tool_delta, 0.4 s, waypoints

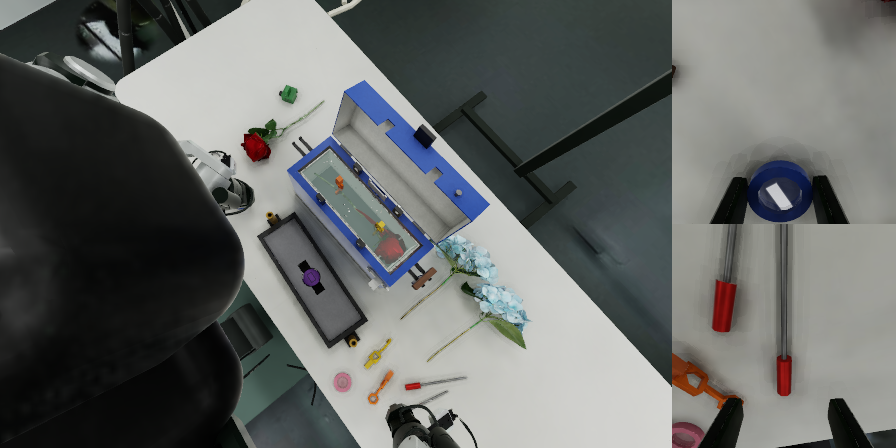R 154 840 -309, -3 100 -1, 39 0 -92, 61. L -283 870 261, -2 99 14, 99 0 13, 45. Camera 894, 0 98 22, 100 0 0

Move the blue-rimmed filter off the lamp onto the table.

R500500500500500499501 L499500510500500500517
